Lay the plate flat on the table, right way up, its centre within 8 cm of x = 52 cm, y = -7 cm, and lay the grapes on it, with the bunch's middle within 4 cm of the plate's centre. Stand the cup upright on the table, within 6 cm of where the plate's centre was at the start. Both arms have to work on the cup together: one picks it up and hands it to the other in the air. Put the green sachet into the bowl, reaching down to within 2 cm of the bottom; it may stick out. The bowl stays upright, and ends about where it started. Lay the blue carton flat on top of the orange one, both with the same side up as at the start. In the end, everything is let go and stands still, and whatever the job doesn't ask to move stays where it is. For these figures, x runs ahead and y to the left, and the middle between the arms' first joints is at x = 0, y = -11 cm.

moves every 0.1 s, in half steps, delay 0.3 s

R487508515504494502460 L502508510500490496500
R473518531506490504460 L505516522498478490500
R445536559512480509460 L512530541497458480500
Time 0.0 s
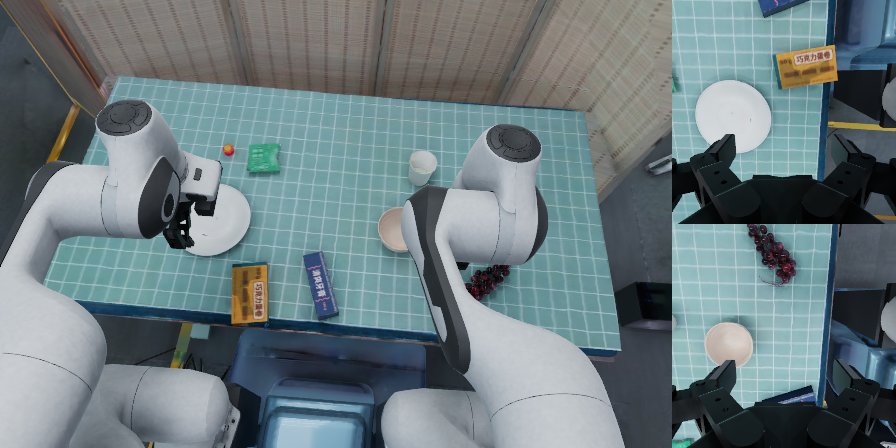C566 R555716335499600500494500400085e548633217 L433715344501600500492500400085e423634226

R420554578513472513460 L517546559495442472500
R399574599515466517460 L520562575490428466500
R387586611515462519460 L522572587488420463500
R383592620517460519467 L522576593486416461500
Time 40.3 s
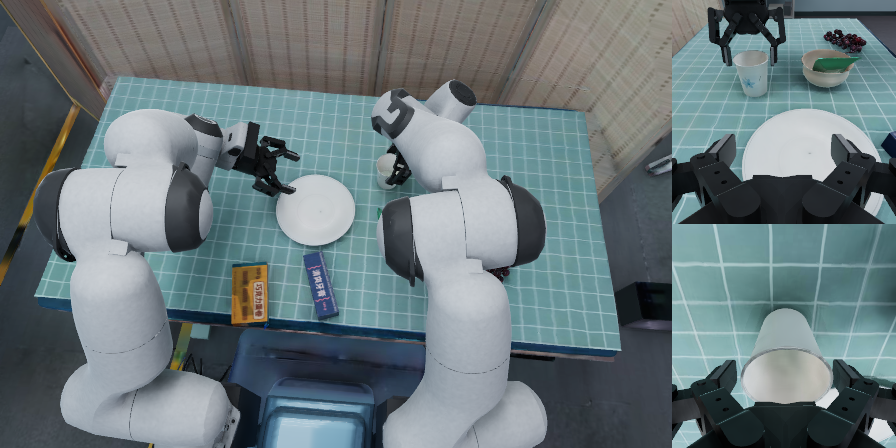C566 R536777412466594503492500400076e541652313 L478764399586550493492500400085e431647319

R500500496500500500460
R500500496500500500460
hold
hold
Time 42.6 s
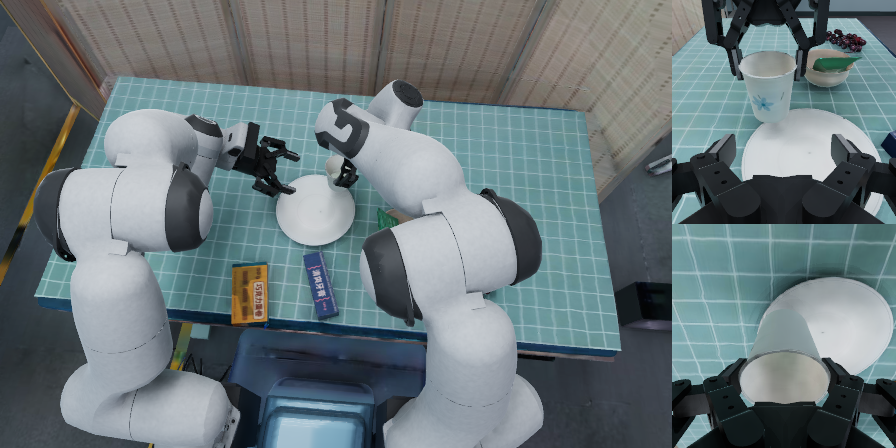C566 R500764400462593503493501400065e534642301 L478764398586550493492500400085e431647319

R502502498498502492490
R510500502498502492490
R510500502498502492490
R510500502498502492490
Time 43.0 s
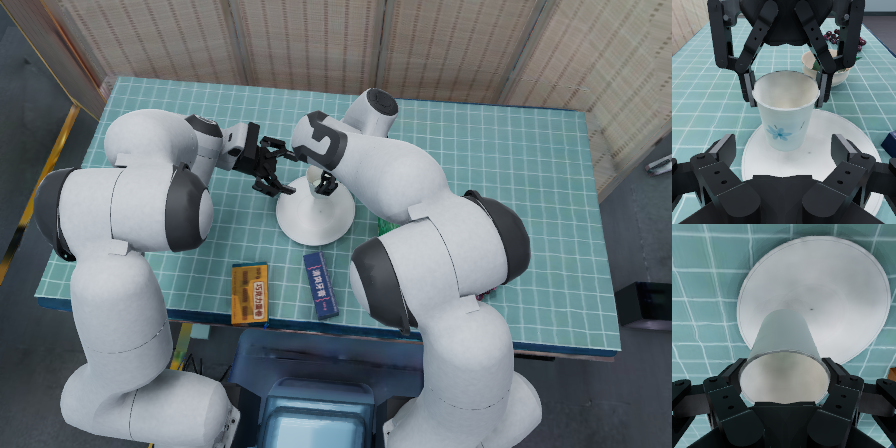C566 R491765397463593503493500400065e531642299 L478764398586550493492500400085e431647319

R510500502498502492490
R508500502498502494490
R506500502
R504500502
hold
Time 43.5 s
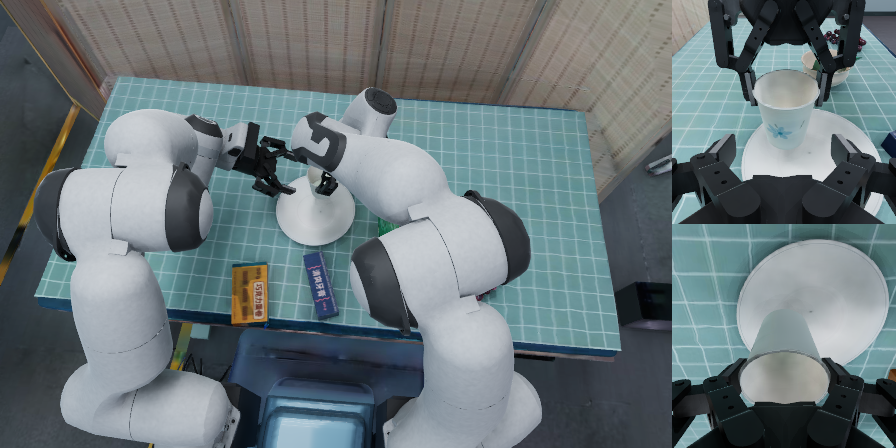C566 R492765397465593503492500400065e531642299 L478764398586550493492500400085e431647319

hold
hold
hold
hold
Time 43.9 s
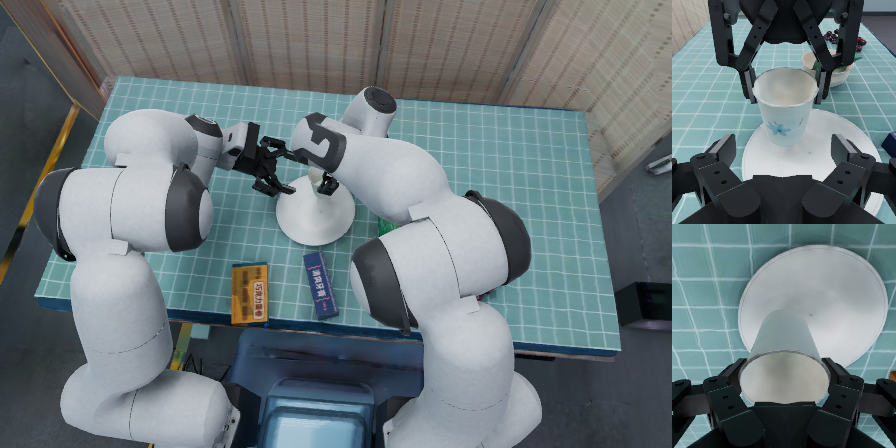C566 R493765397466594503492500400065e531641299 L478764399586550493492500400085e431647319

hold
hold
hold
hold
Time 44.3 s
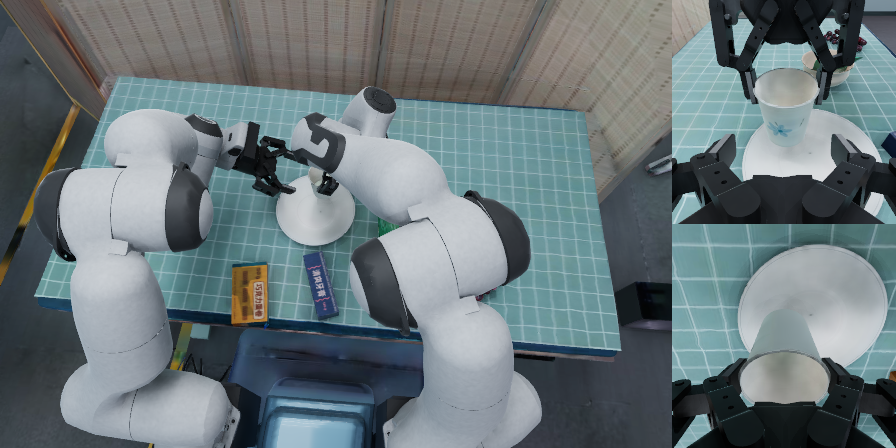C566 R492765397466594502492500400065e531641299 L478764399586550493492500400085e431647319

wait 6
L520510495
L538518490
L554526489
L561532487
L559534487
L554534489
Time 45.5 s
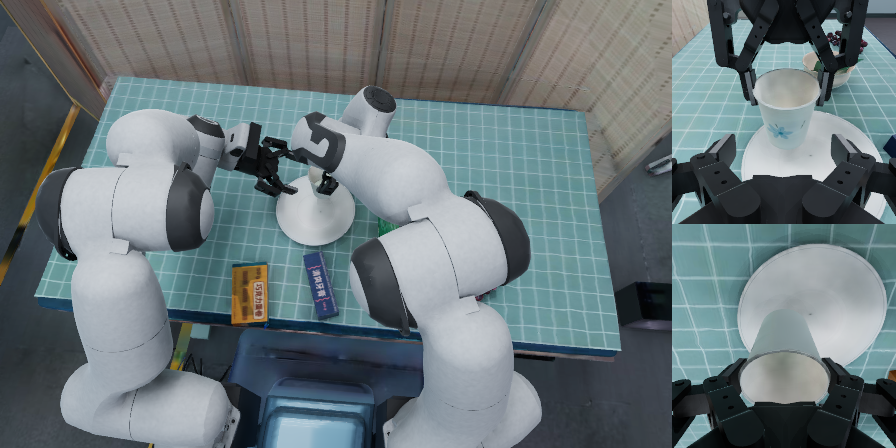C566 R492765397466594502492499400065e531641299 L480764399587549493493499400085e431648319

L546530494
L538526496
L526518499
L514510501
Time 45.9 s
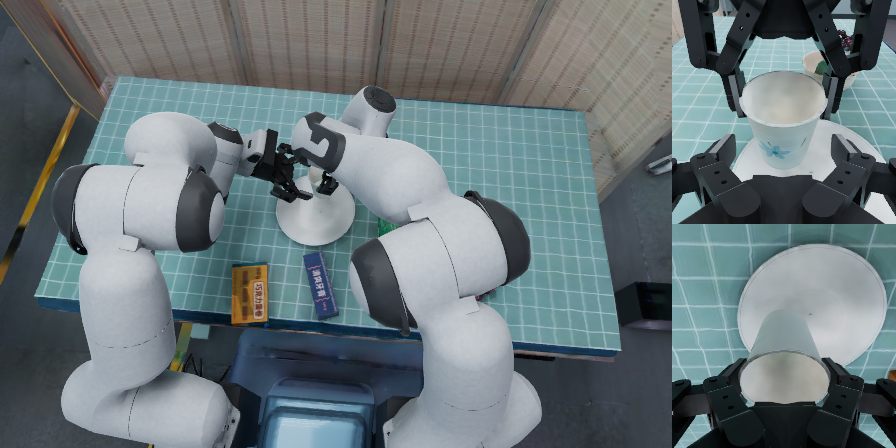C566 R492765397466594502492499400065e531641299 L490770397587549493493498400085e435650321

L506506502506502502500
L502502502506502502500
L502502502506502502500
hold
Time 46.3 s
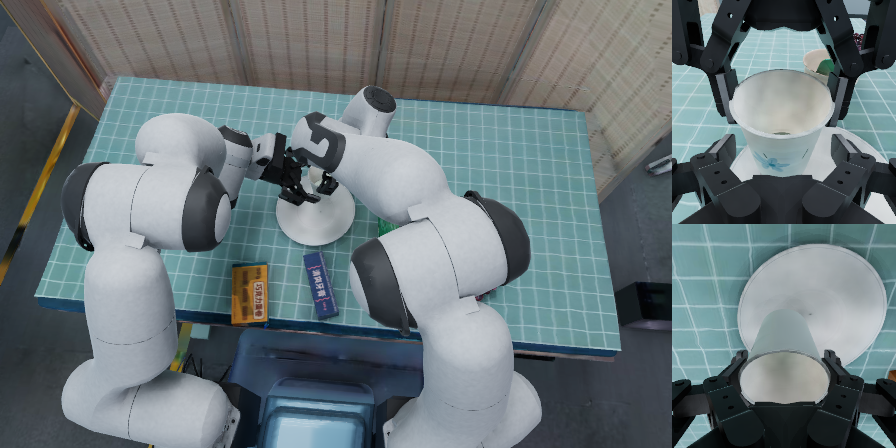C566 R492765397466594502492499400065e531641299 L493771396587549492493497400085e436651322

L502502498504502500460
L504502498504500500460
L502500498502500500460
L502500496500500500460
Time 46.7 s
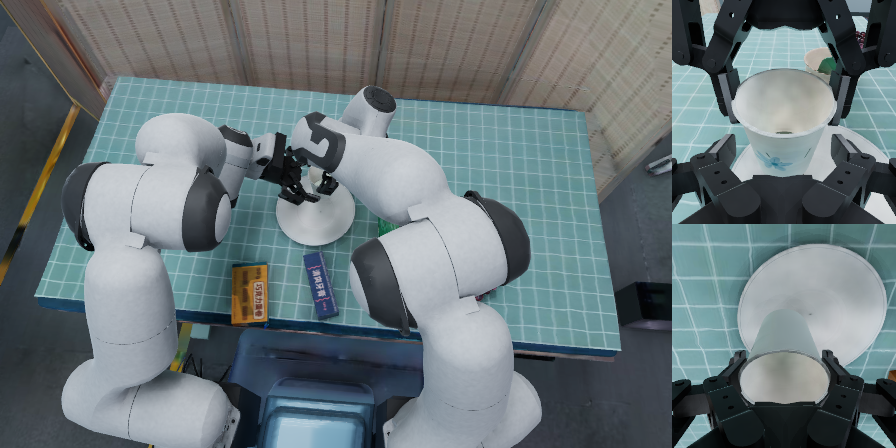C566 R492765397466594502492499400065e531641299 L493772397586550493493499400084e436651322

L500500496500500500460
L500500498500500500460
L500500498500500500460
hold
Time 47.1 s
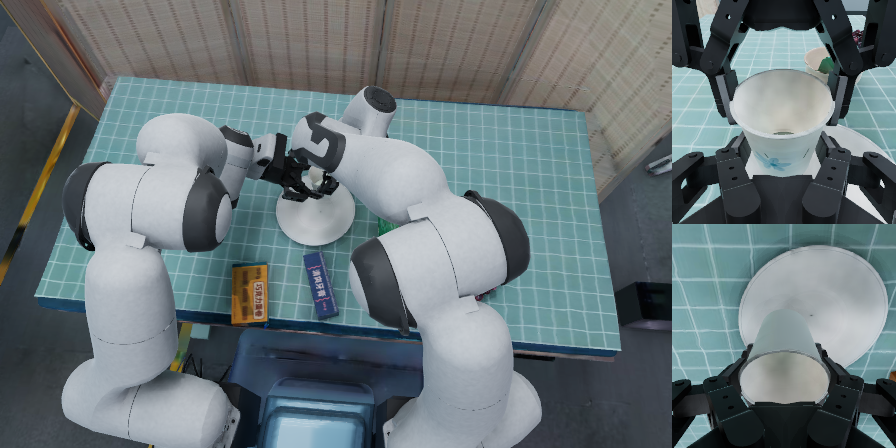C566 R493765397466594502492500400065e531642299 L493772397586550493492500400057e436651322

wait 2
R498500500500498500521
R498500500500498500521
R498500500500500500521
R498500502502500500515
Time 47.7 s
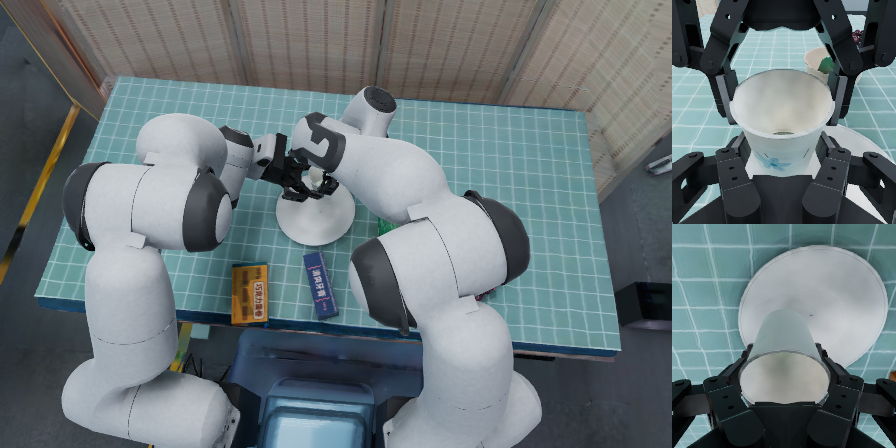C566 R493765397466594502492500400065e531642299 L493772397586550493492500400057e436651322

hold
hold
hold
hold
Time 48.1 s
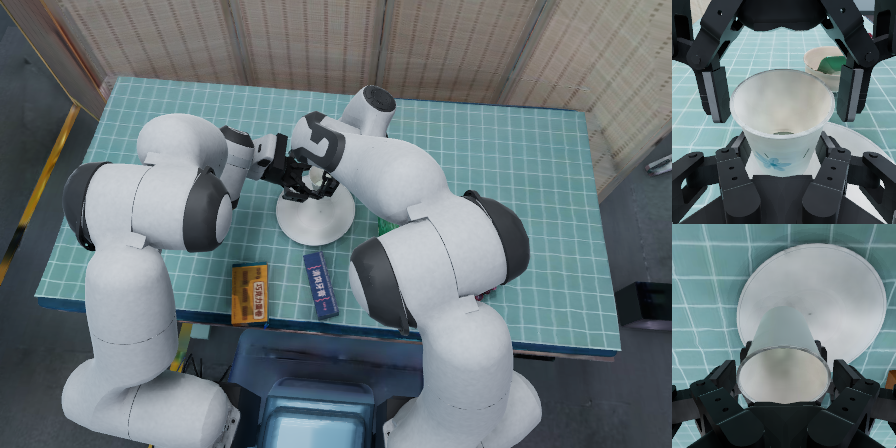C566 R492765397466594502492499400085e531642299 L493772397586550493492500400057e437651322

hold
hold
hold
hold
hold
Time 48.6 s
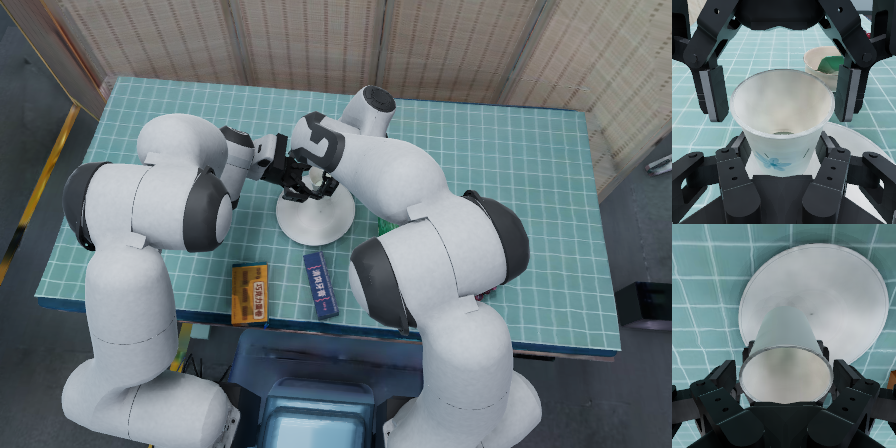C566 R492765397466594502492500400085e531642299 L493772397586550493492500400057e437651322

R502498496
R510476496
R518454495
R539434486500496500500
R563416475500494498500
R601434443500486494500 L478498495
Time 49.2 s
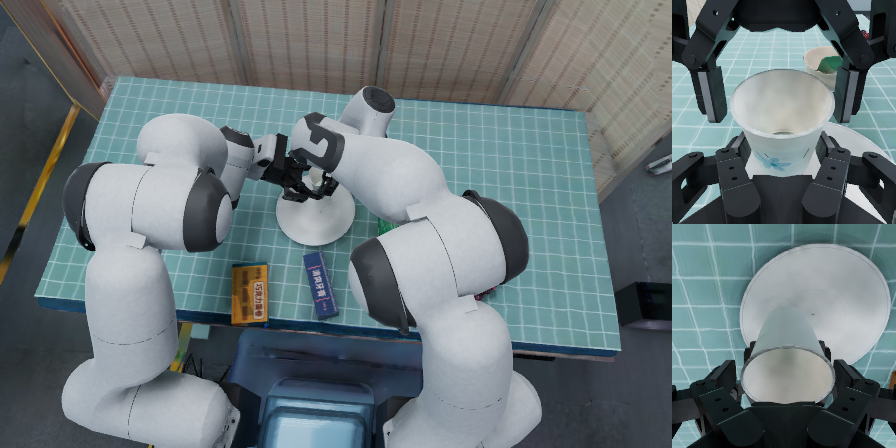C566 R492765398466594503492500400085e531641299 L493772397586550493492500400057e437651322

R632460414500478490500 L457498490
R653488387499472488500 L421498480
R662504372499468486500 L393496471
R662508370499466486500 L364490458
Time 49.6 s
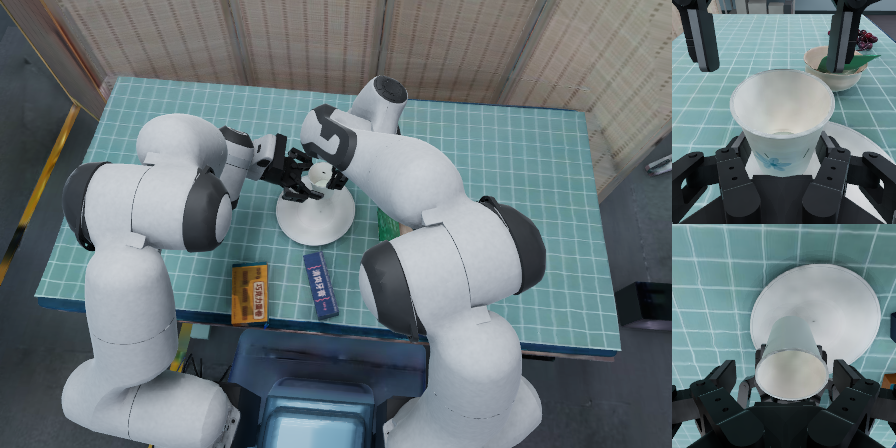C566 R500758397468595504496503400085e535638295 L492772397586550494493500400057e436651322

R658506372503466486500 L345488449500506498490
R656504377505466486500 L337486446500506498490
R652504379505466486500 L337486446500508500490
R650504379505466488500 L341488445498508500490
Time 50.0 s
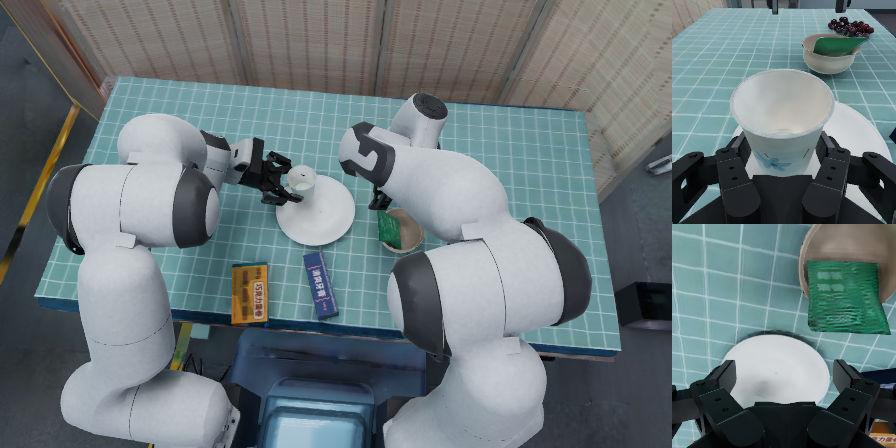C566 R524760383476597499511502401085e542633287 L477774395586550496495500400057e431650321

R649504381505466488500 L347488447498508500490
R649506381505468488500 L351492447498508498490
R647506383505468488500 L353496449498508498490
R645508383505468488500 L370510454498508498490
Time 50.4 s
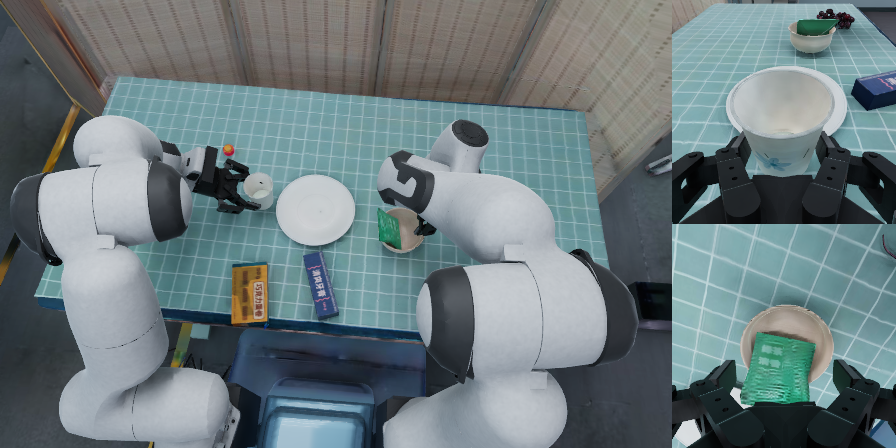C566 R549764369485599497528502404085e550629279 L451773389586550497496500400057e422649320

R641508385506466490500 L386524463498510500490
R625506396506470492500 L427536475498510500490
R610504407506472492500 L459546486496512500490e471540531
R577500428506478494500 L486540491496512500490e483536529
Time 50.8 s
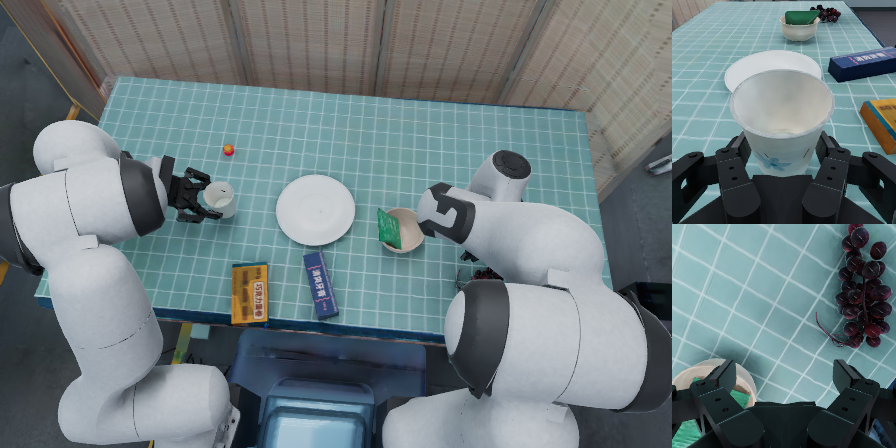C566 R574767354494600497543500410085e556627271 L429772382587550498497501400057e414649319

R549498444504484496500 L496528494496512498490
R518496463504490500500 L498518498496512500490
R501494478502494502500 L496510498496510500490
R493492484502494502500 L494508498496510500490
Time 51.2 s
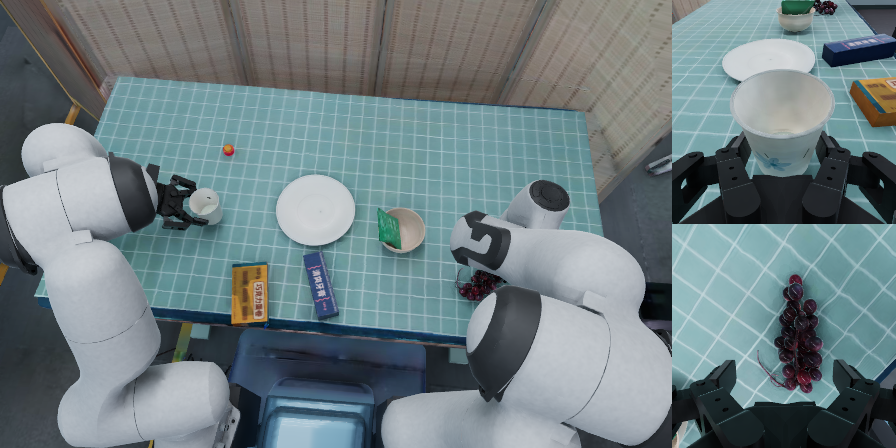C566 R592769342500600498554499416085e560626266 L422777380587550498497501400057e410651321

R493490486 L494508496496510500490
R493490486 L494508496496508500490
R493490486 L496506498496506498490
R493492486 L498504500
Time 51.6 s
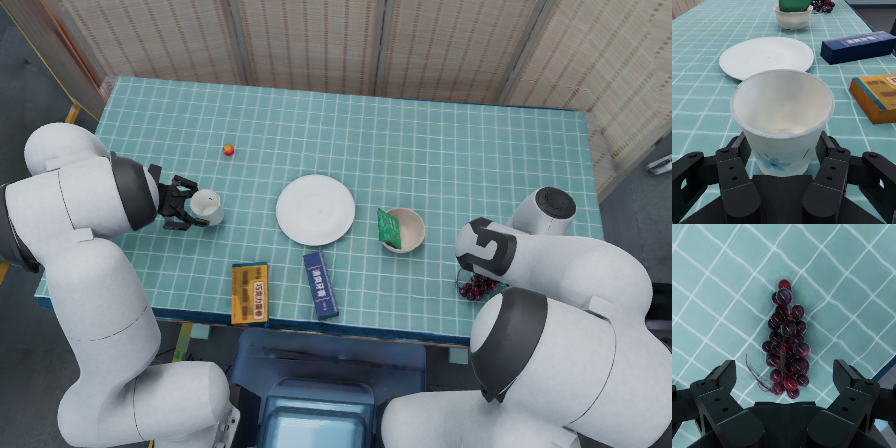C566 R594769340501600499556499417085e560626265 L422778380586550496495501400057e410652322

R493492488
R496494492
R498498496 L502496500
L502494498
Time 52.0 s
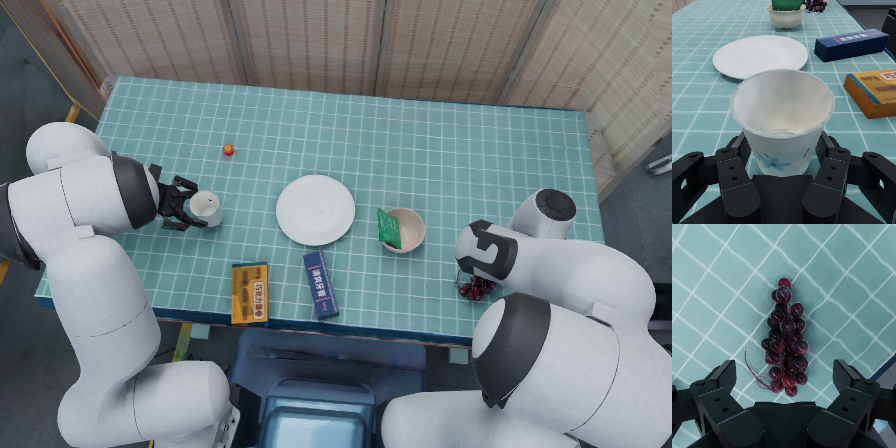C566 R594769339501600499558499418085e560626263 L421779380586550493492500400057e410654323

L502494498
L502494498
L502494500
L500496500
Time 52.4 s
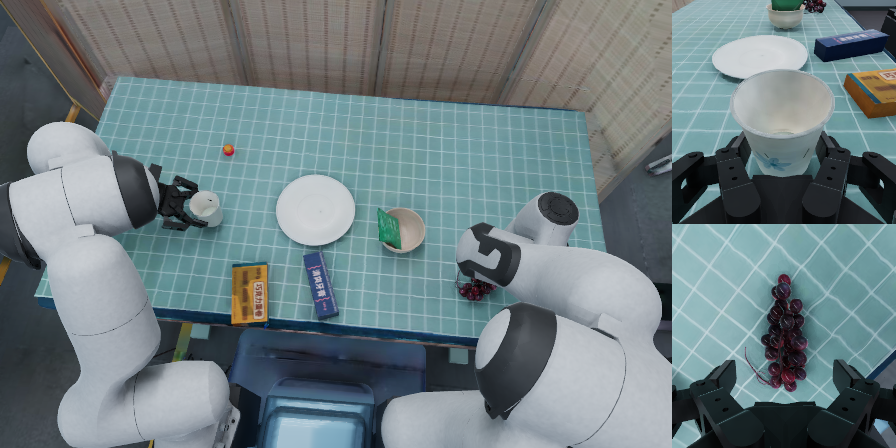C566 R593768338500600501558501418085e561626260 L421779380587550493492500400057e409654323

L500496500
R502502504 L500496500
R502502504 L500496500
R502502504 L500496500
R502502504 L500502500
R502502504 L500510500
R504502504 L500518500
R504502502 L500526500
R504502502 L498532500
R502504500 L498538500
R502504500 L496534502
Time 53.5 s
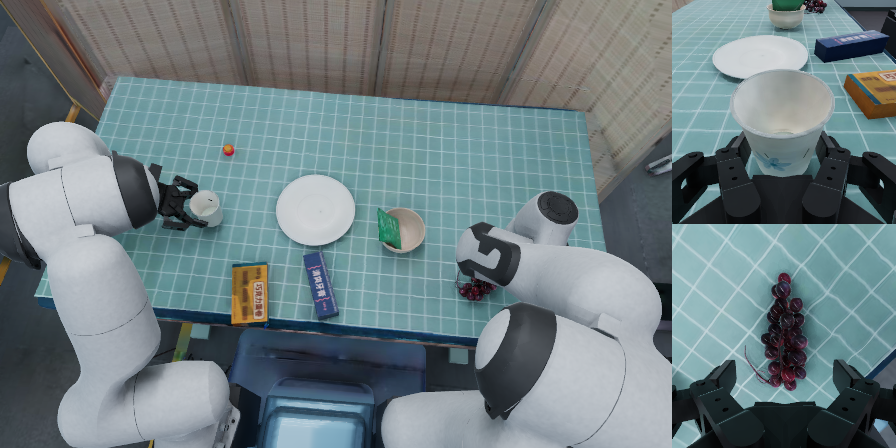C566 R593768338500600500558500419085e561626261 L421779380587549492492499400057e409655323

L496530504
L496526508
L496522508
L496520508
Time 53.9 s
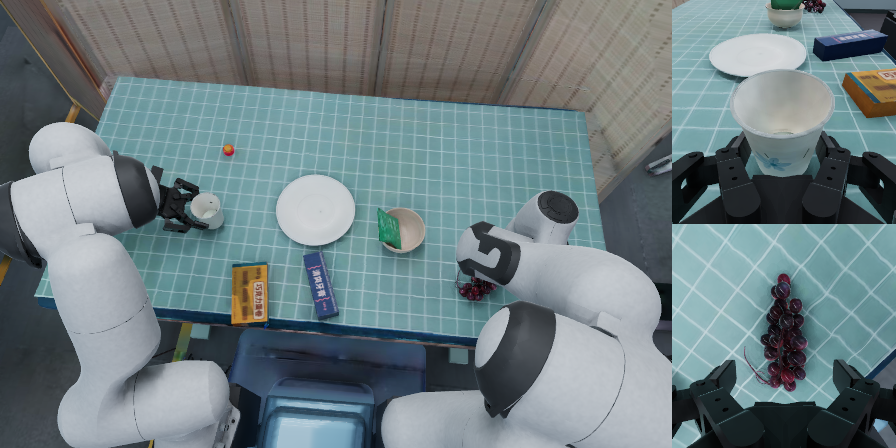C566 R593768338500600500558500419085e561626261 L421781379587549492492498400057e409655324

L496520508
L496520506504498502527
L498516506504498500527
L500508504504498500527
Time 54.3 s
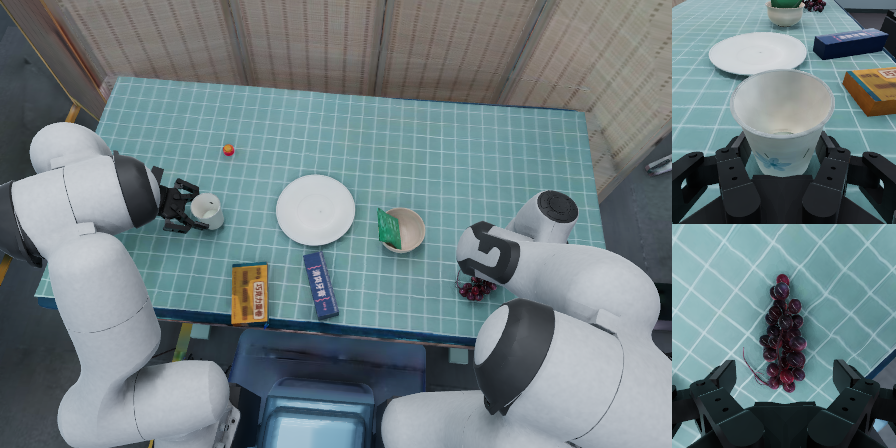C566 R594768338500600499558499419085e561626262 L421782379587549492492498400057e409656325

L500502506504498500521
L500498506504498500509
L500496504
L502496502
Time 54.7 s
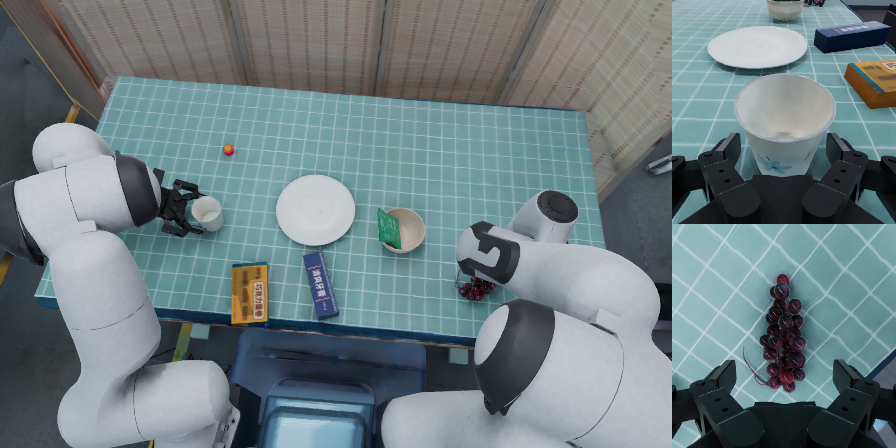C566 R594768338500600499558499419085e561626262 L421784380586550492492498400080e409657325

L502496500
L500496498
L500496498
L500496498
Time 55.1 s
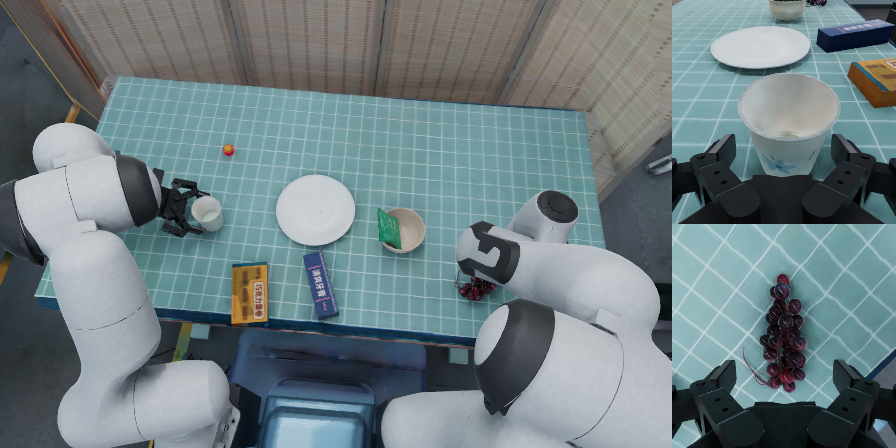C566 R594768338500600499558499419085e561626262 L421784380586550493492500400085e409657326

L500496498
L500496498
L500496498
L500496498
L500496498
L500498498
L502498496
L502500496
L502500496
L502500496
hold
R500524498 L482488499
R500548498500498500500 L462478502
R500572496 L438462503
R502590494498496502500 L422450502
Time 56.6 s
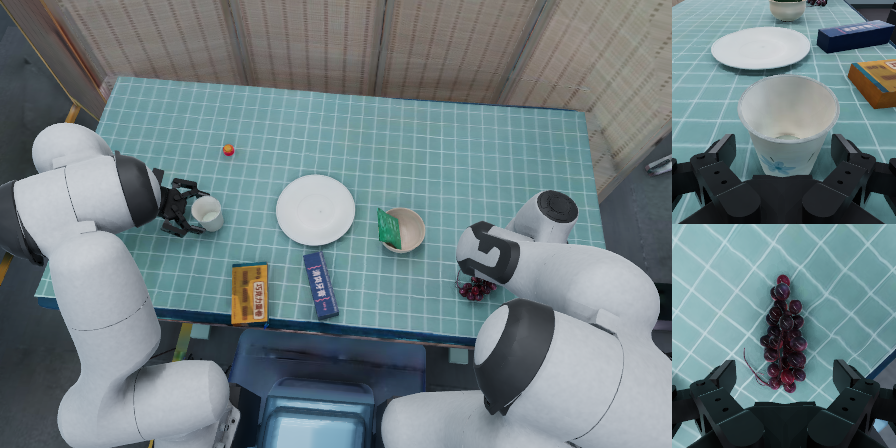C566 R594768338500600500558500418085e560626262 L421784380586550494493500400085e409657325

R508596494 L420428496499504512500
R512596493 L424414492497506526500
R510584498 L439396485496506542500
R508572502 L455384482497502554500
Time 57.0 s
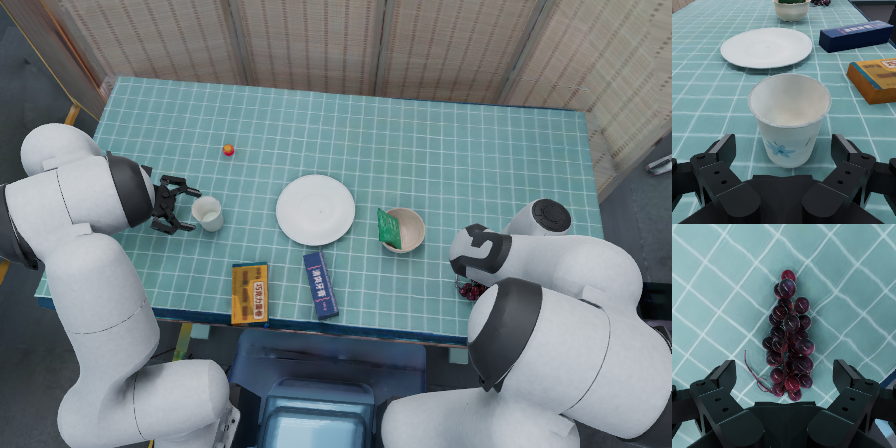C566 R592775339499600502558502418085e560627270 L413779381586551497495502400085e408654323

R510548506 L477400479496502550500
R514530505 L493420474498500540500
R514514505 L499456474495500524500
R512506505 L497488478493500514500
